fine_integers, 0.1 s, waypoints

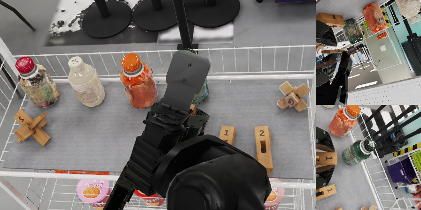R 573 -73 125, 74 2 -67, -23 -93 -28, 24. L 472 -3 125, 94 -33 8, -20 -35 92, 27. Camera 151 -202 733, 56 24 -79, 14 -97 -19
57287,-7257,12485,-26787,4955,-11904,2434,47150,-303,12496,14981,6579,12974,2673

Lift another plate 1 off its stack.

56963,-5745,13727,-26065,5655,-12073,0,48049,-1503,12829,14684,6484,12965,2824
